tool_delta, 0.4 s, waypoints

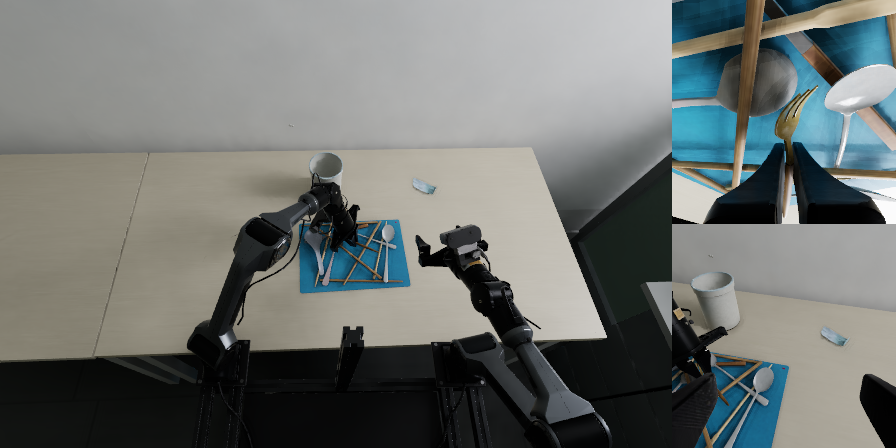R 272 801 440, -23 44 87, 97 -1 26, 100. L 75 1015 535, 37 91 -18, 43 1 90, 6. Camera 1046, 2 86 51, 100 -2 0

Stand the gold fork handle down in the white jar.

R500500500500500500500 L479502453497500501494
